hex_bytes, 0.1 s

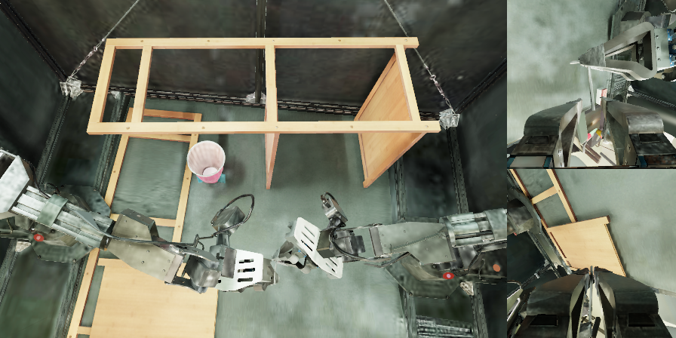R 59 690 86, -70 72 -3, 65 62 -43, 4. L 39 666 42, 71 70 -4, 70 -71 0, 20. Camera 890, 1 93 38, 100 -1 0

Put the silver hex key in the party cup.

7FF7FF7F1800800800FFF81F80C79580E81380F9B3
